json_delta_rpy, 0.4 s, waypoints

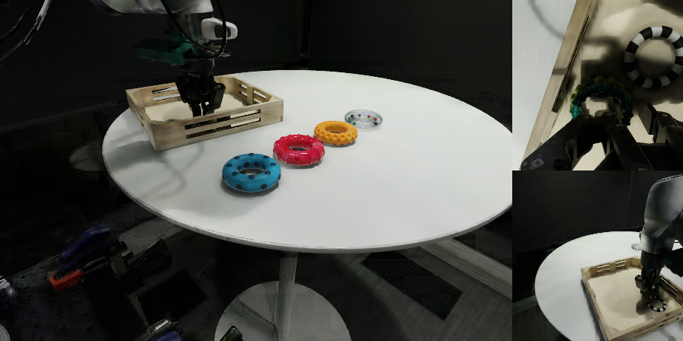R 495 246 17, 0 0 -100, -17 99 0, 32. Camera 166 -323 274, 55 65 -53, 75 -66 -2

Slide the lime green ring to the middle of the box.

{"arm": {"position": {"x": -0.2, "y": 0.4, "z": -0.1}, "rotation": {"roll": 0.2, "pitch": 0.4, "yaw": 0.4}, "grip": 0.00}}
